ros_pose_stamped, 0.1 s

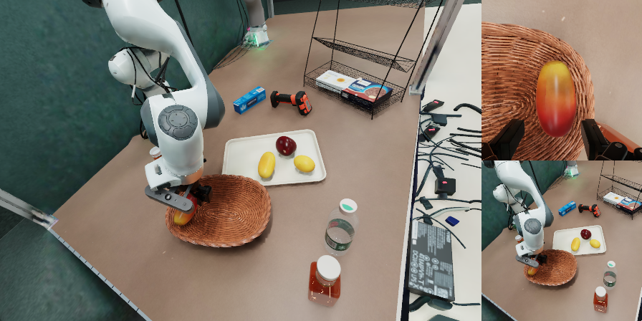R 401 -361 101, -38 -4 -92, -91 -17 38, 68. Camera 824 -542 635, -46 51 -73, 86 46 -21
pose: {position: {x: 0.4006, y: -0.3609, z: 0.1013}, orientation: {x: 0.751, y: -0.630, z: -0.138, w: 0.140}}
gripper: {position: 0.0680}

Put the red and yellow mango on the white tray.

pose: {position: {x: 0.4008, y: -0.3757, z: 0.0964}, orientation: {x: 0.753, y: -0.624, z: -0.135, w: 0.159}}
